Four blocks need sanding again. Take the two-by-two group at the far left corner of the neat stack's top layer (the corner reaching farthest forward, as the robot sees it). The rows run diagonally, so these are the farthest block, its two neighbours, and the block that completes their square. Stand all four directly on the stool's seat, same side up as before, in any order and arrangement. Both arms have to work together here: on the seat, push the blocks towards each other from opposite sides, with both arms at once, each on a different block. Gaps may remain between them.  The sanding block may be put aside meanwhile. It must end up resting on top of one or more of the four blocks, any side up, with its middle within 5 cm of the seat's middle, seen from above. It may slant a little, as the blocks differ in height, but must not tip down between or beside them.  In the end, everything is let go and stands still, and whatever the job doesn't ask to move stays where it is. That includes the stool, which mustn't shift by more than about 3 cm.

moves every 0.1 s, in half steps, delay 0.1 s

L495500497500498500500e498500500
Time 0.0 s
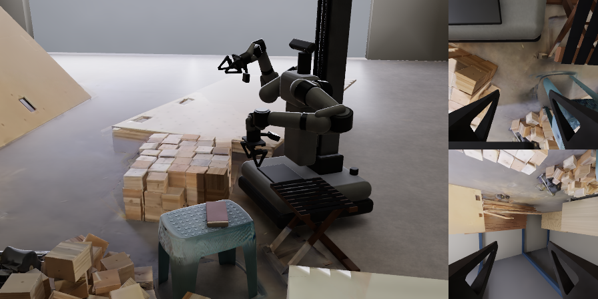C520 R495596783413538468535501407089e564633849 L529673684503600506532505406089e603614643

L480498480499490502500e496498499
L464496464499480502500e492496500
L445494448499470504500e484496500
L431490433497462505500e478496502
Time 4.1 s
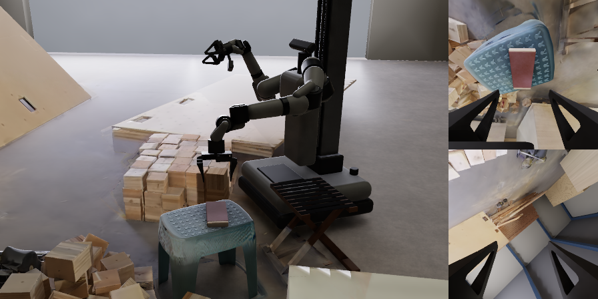C520 R470583802413528460512433427089e555639845 L492660607502598480600500506089e575596650

R407502571437516479500e464522480
R401518566436516475500e461520477
R396532555437514473500e458518474
R393548542439512470500e453518471
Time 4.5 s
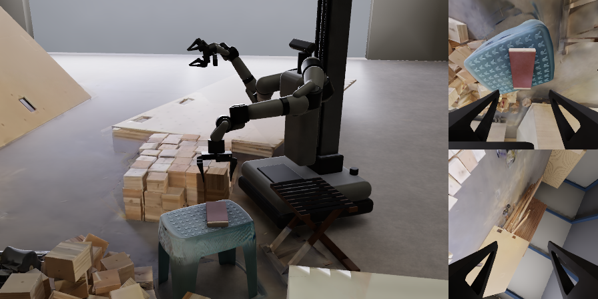C520 R449587814414527457490408462089e547643841 L492660607502598480600500506089e575596650

R389564526440512466500e452516467
R392578505443512463500e452512465
R395590484448510460500e449510461
R399598460454506458500e448506458
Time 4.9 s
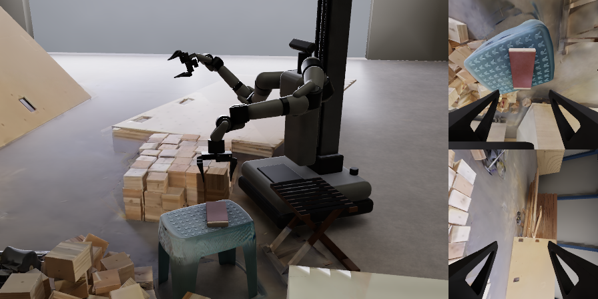C520 R427605815418533452462407501089e538646834 L492660607502598480600500506089e575596650

R407604435458506457500e447502456
R420606413464504456500e449498453
R433608393472502454500e448494451
R447606379478500454500e450490449
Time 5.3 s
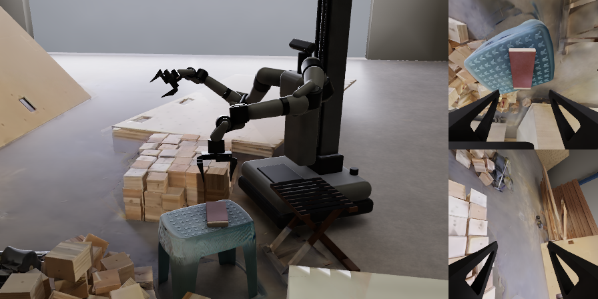C520 R411629798430546445434429524089e528646826 L492660607502598480600500506089e575596650

R463600365485500456500e451486446
R481596360491498457500e455484445
R495588359498498459500e458480447
R509580364505498462500e459476446
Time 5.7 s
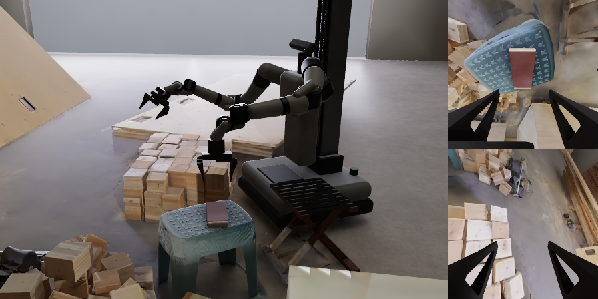C520 R407652771449562441415455527089e520643816 L492660607502598480600500506089e575596650

R520572369510496466500e464474447
R529564381513496472500e469474450
R537558396516498475500e474474453
R541552409519498479500e476474455
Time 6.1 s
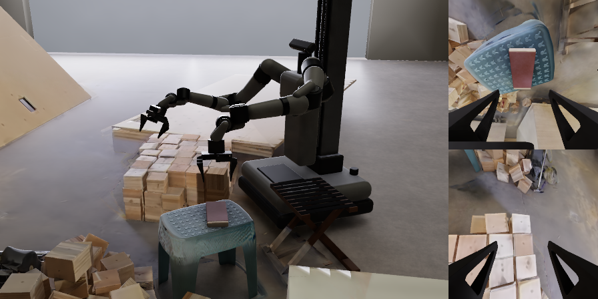C520 R414668746467578447406474521089e513639806 L492660607502598480600500506089e575596650

R538544424520500482500e478474456
R538536437521500486500e481474459
R536530447522500490500e485476465
R531524459521500493500e488478468
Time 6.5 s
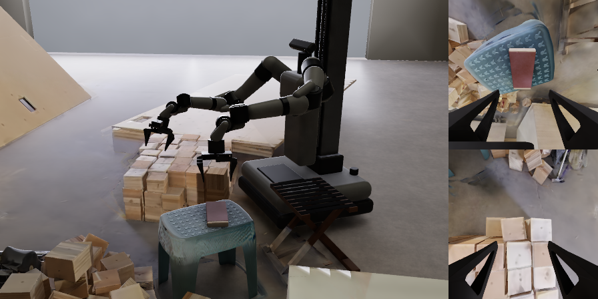C520 R422678733477588459403482517089e510634799 L492660607502598480600500506089e575596650

R527518468517500496500e491480473
R523514478516500498500e493482479
R517512485514500498500e496486483
R508506492510500499500e496490484
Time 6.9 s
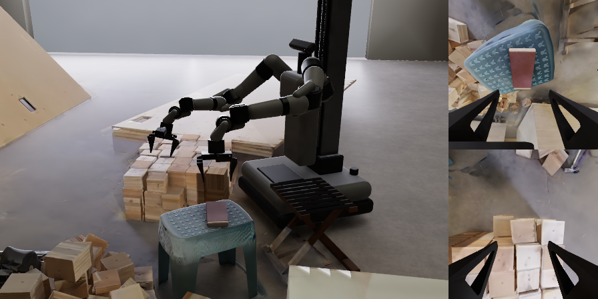C520 R428682729480593469402484515089e508631794 L492660607502598480600500506089e575596650

R505502495506502500500e498494490
R501500498e499496496
hold
hold
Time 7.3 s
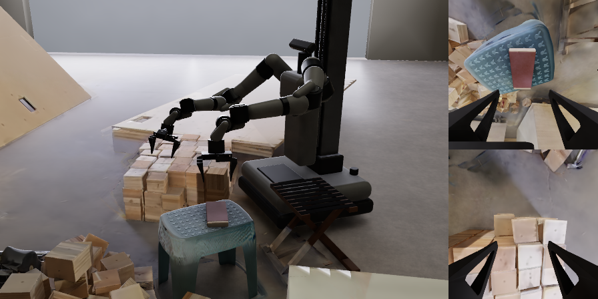C520 R428682728480594472403483515089e508630793 L492660607502598480600500506089e575596650

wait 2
R498512499500498502500 L499512496
R496524499501496504500 L499522494
R490546502500492508500 L498546486498502500500
R489568505501490510500 L500568484496502499500
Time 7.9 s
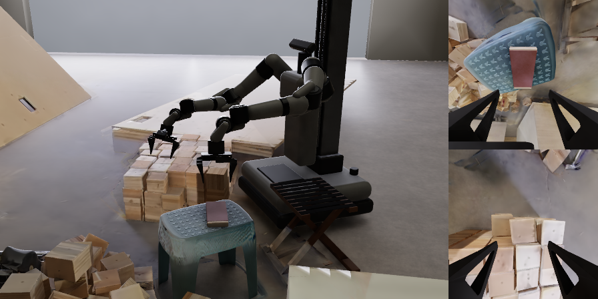C520 R427684728476593472403479512089e509632792 L492662605501597478600501506089e574597651

R490582509502492508500 L502584485
R488576509502492508500 L498582486498502499500
R488554503500494508500 L497568488
R492540500500496506500 L499556496
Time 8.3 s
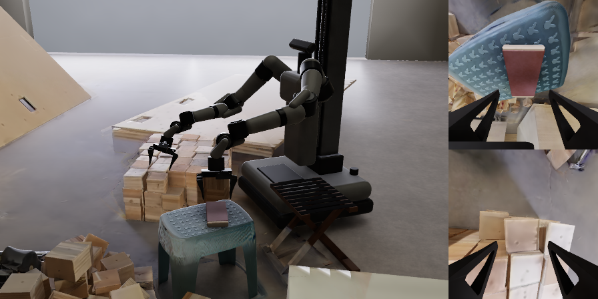C520 R424699729473592472404473506089e510637791 L492677601502597474600500506089e571603651

R496532499 L498542500
R498530499 L499538502
R500530498 L499536504
R500530498 L501532506
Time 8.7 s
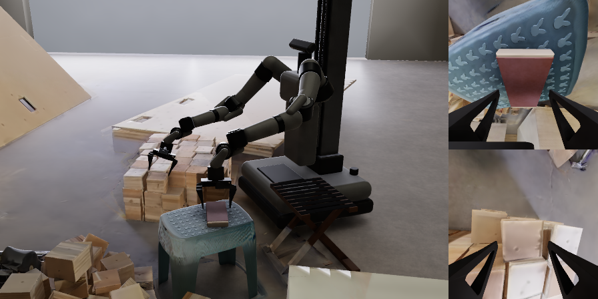C520 R424705729472592472404472505089e511639789 L492684601501597474600500506089e568607652

R494522500498498499500 L501520504
R487512499 L500510502
R485508500499500496500 L500504502
R486506495499500494500 L500504502
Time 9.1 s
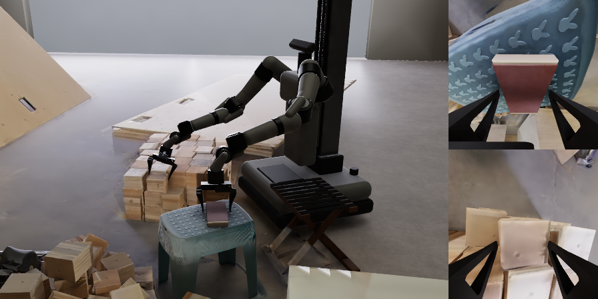C520 R423710731474592472404474505089e511639785 L492685601501597475600500505089e568609653

R492506492497500495500 L500504502
R499514494498500492500 L500504502
R499516496499498494500 L502504501
R499512496
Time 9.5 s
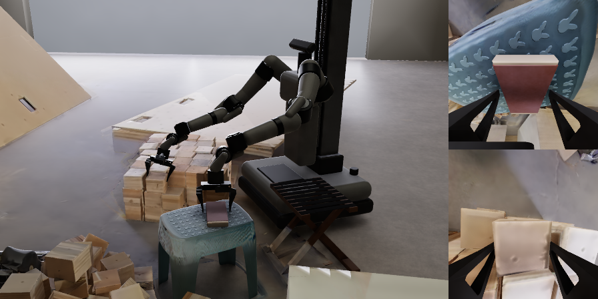C520 R421712730477593471403478505089e510636780 L492686601501597475600500505089e568609653

R501508496
R502504500
hold
hold
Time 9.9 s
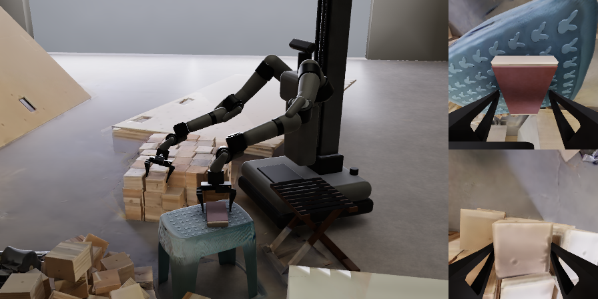C520 R421712729478593471403478505089e510635778 L492686602502597475600500505089e568609653

hold
R500504502
R500504502
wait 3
R500506500 L500500500498500500460
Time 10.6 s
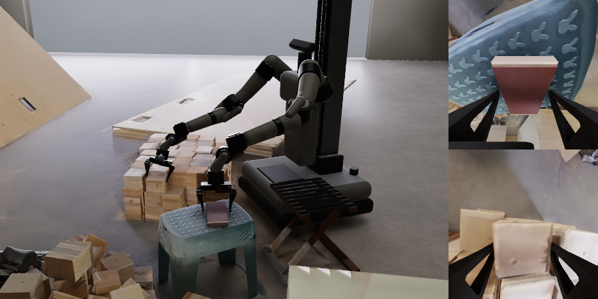C520 R421712729478593470403478505089e510635778 L492686602502597475600500505089e568609653

R500510500 L500500500498500500460
R500508502 L498498499498500500460
R501508504 L501498496498498500460
R501508504501502498460 L500498498500498500460
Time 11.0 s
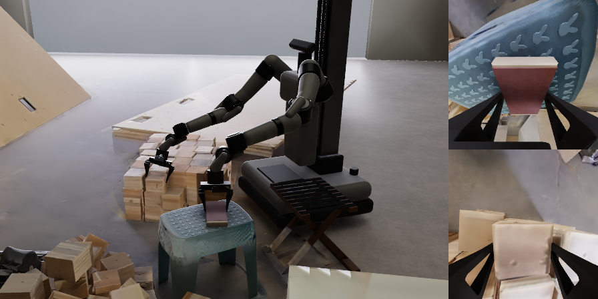C520 R420712729478593470403478505089e509635777 L491686602501597475600500505070e568609653

R501506504501502498460 L501498498500498500460
R503506503502500500460
R503506503502500500460
R505506503500500498460
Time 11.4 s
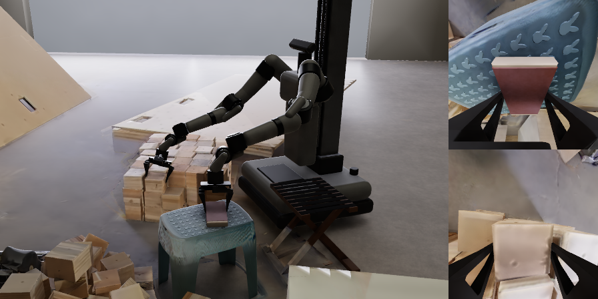C520 R420712729478593470403478505089e509634776 L491686602501597475600500505070e568609653

R503504503 L500488500
R502504501 L500474500
R502492500 L506448500500502500490
R502484500 L510422499
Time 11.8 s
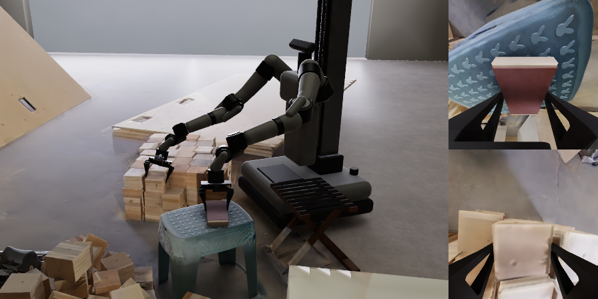C520 R420712729478593470403478505089e509635777 L492683603501597476600500504070e571606651

R500470500 L542434504499508502490
R495456497 L575462510498514500490
R488434495 L611492513498520499490
R483412490 L629500512498520499490
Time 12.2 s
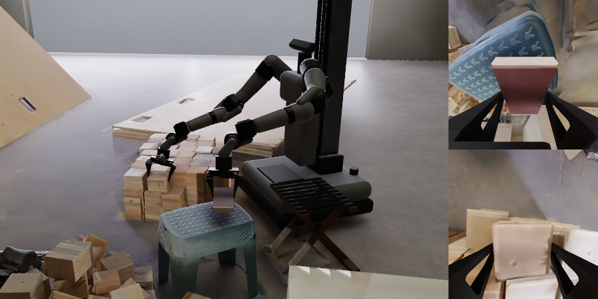C520 R423710730481594471402482506089e509635781 L504676607499597476600500494070e585596649

R480394485498498507490 L635498519498522500490
R479388483498498507490 L634492522499524502490
R486396485498500507490 L634492522499526502490
R495406489500500506490 L635496521498526500490
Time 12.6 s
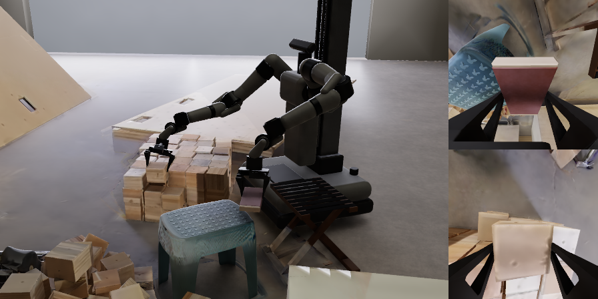C520 R422695728480594471402481506089e508632787 L530677613494597477597501477070e606585650

R519434501 L636498525498526500490
R538454511499502504490 L633498528498528500490
R558476524499506502490 L631498528500526500490
R566490531500506502490 L629498527500524500490
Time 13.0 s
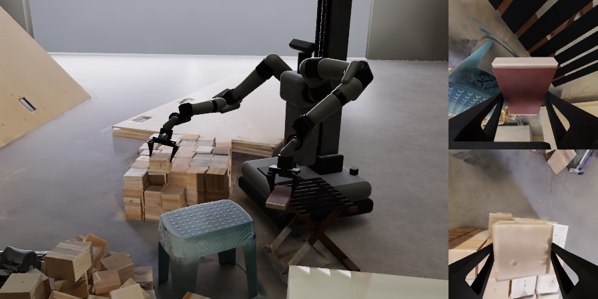C520 R430687729479593471402480508089e510633796 L556679619489597478591501459070e622575658

R575496535500506502490 L607498522500522500490
R581494535500506502490 L590498520500518500490
R587488535499506504490 L560498516500512500490
R590488539499506504490 L538496511500508500490
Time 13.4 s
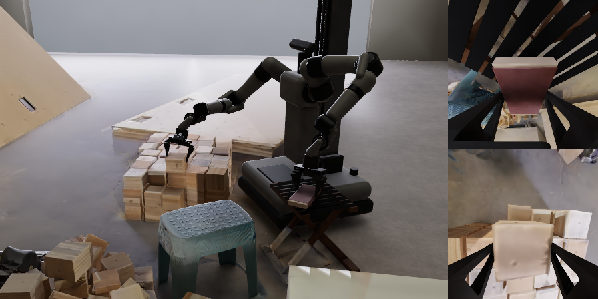C520 R448689736479594473403482513089e516637810 L576680623487597480586501449070e631570666

R587494535500506502490 L516498506
R581496533500506502490 L503498505
R555490521 L501498504
R536490511499502502490 L499498504
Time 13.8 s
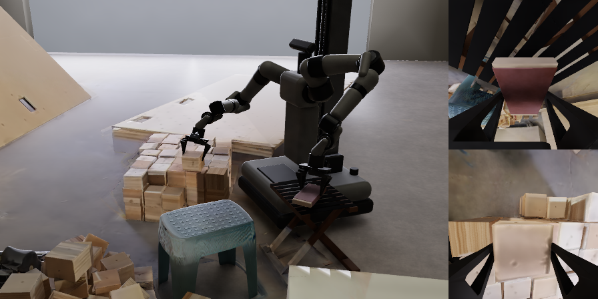C520 R466691742479594474403483516089e522640820 L577679623487597479585501447070e633570667

R506484507
R496480499500500506490
R488478495498498507490
R490478494498498507490
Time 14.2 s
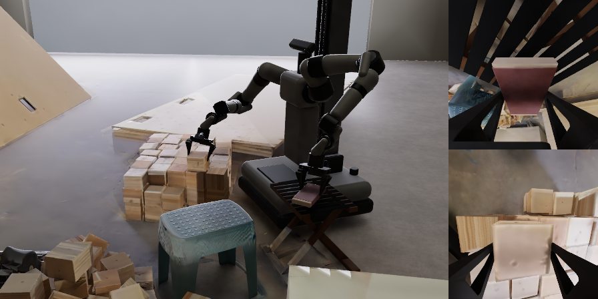C520 R468691744479594475403483518089e524641822 L577679624487597480585501447070e633570667

R490478494
R490478494
R490482494
R493488498
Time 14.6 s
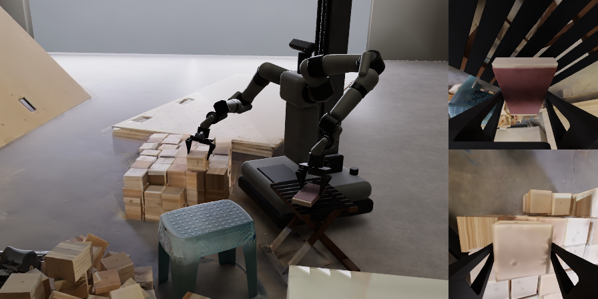C520 R467690744477594474403482518089e524641822 L577679624487597480584501446070e633569668

R498494499
hold
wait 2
R501506496 L502510500
R502512493500498500490 L502522500
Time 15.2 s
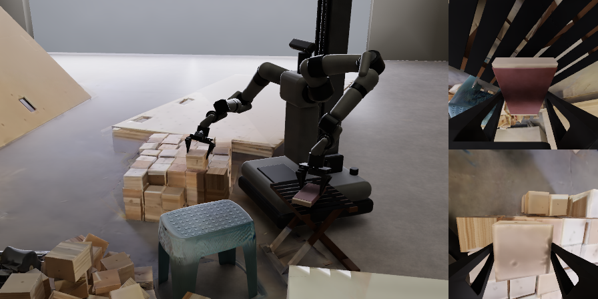C520 R467689744476594474403481518089e523641822 L577679624486597480584501446070e632570667

R505518495 L500528500
R507522494502496500490 L498528499
R505522495 L497524497
R503522495 L499522494
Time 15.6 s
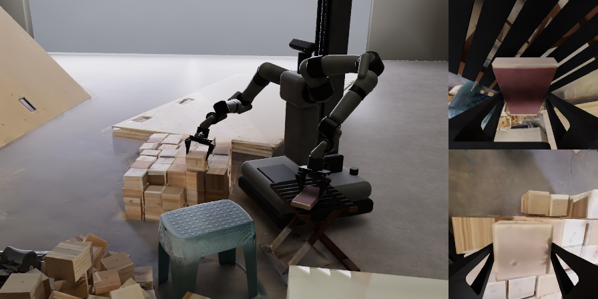C520 R467692743477594474403480516089e524641822 L577683624486597480584501446070e631571666

R503518497 L499520496
R503516497 L499518496
R503512497 L499514496
R505510497 L499508496
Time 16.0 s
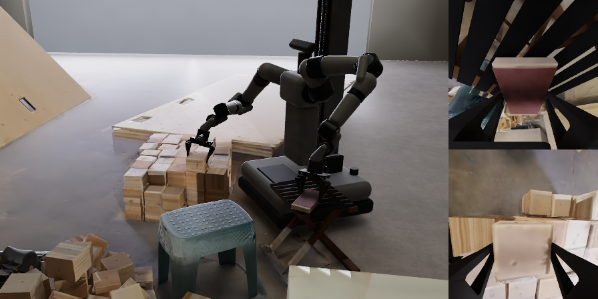C520 R467693743476594474403480515089e524642822 L577686625486597480584501446070e630571665

R506508499 L499504496
R504508499 L499504496
R504510499 L499504496
R504508499 L499504496
R503506497 L501504496
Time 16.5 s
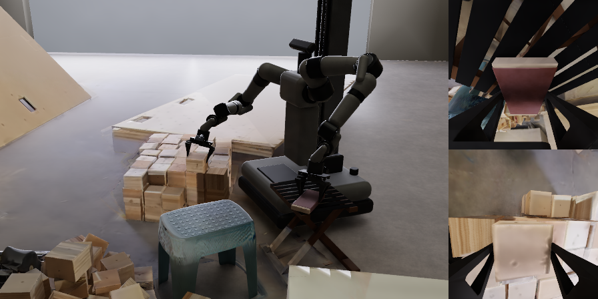C520 R466693743476593474403479515089e524642822 L577686624486597480584501446070e630572664

R504504499
R502504500
hold
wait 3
R502502500500500498514 L500500500500500500520
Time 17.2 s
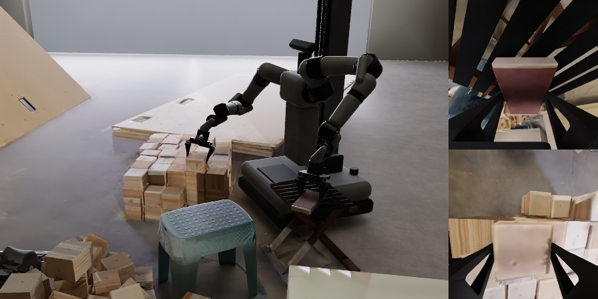C520 R466693743476593474403479515089e524643822 L577686624486597480584501446070e629572664

L500500500500500500520
L500500500500500500519
L500500500500500500505
hold
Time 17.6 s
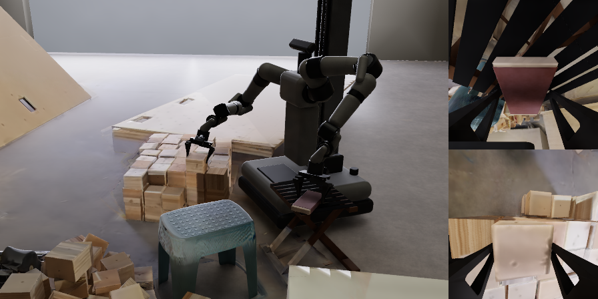C520 R466694743476593474403479515089e524642822 L577686624486597480584501446088e629572664

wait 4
R500488500
R500478500
R502462501 L501488504
R500448500 L504476507
R485450506 L507458511
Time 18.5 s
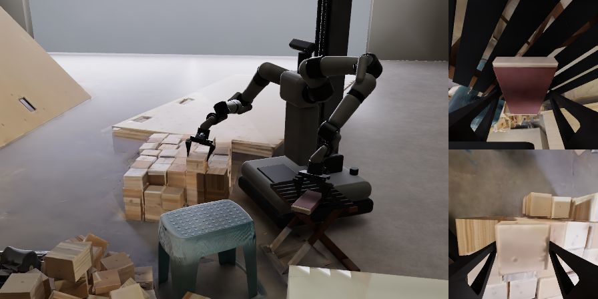C520 R467688742477594473403481515089e523640822 L577685624486597480584501446088e631571665

R472456511 L509448512
R441476519 L484452510498504500500
R412494527501500504500 L454458508497508503500
R394508529 L416468511495516505500
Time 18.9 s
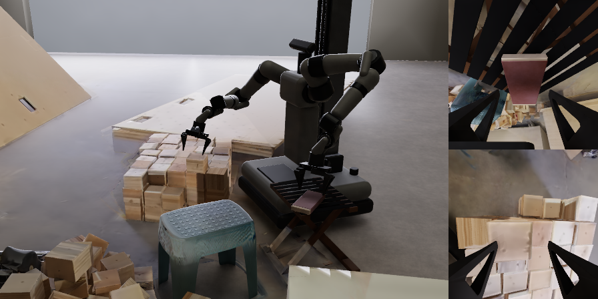C520 R457684745476594474403480515089e520635821 L575677625486597478583500444088e633570667

R390506522498496500500e476478477 L389476516496520507500
R390500520e472478470 L365476520496526507500
R391504528501498504500 L358474520494526508500
R410514519 L359474522494528508500
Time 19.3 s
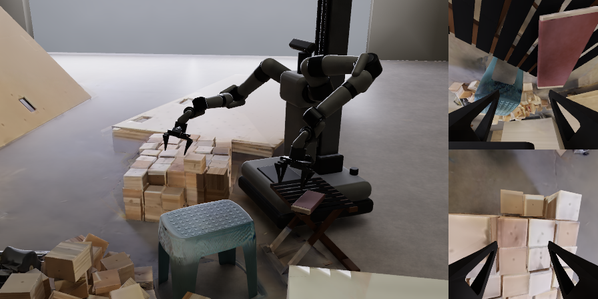C520 R436687751477594473403480513089e515633816 L551672627477594476573501432088e626572662

R424520509 L363476521494526508500
R443530502 L366478532494528508500
R459542500 L367482546494528510500
R475538498 L379486568494530510500
